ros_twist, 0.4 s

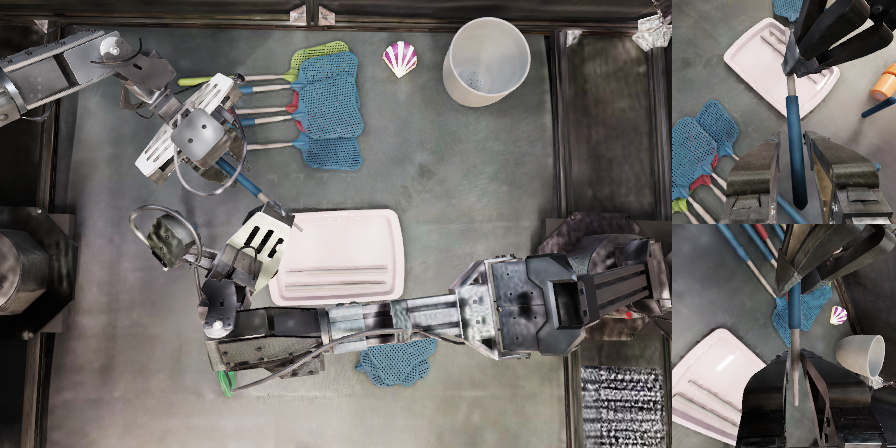R 81 51 179, 68 -14 -72, 59 -48 65, 7. L 133 98 171, -46 -50 -74, -75 66 2, 20. Camera 0 -9 854, 10 -4 -99, 1 -100 4

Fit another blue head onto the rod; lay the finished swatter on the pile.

right_twist: {linear: {x: -0.001, y: 0.003, z: -0.004}, angular: {x: -0.01, y: 0.01, z: 0.01}}
right_gripper: {position: 0.000}
left_twist: {linear: {x: -0.022, y: -0.027, z: 0.001}, angular: {x: 0.08, y: -0.05, z: 0.00}}
left_gripper: {position: 0.020}
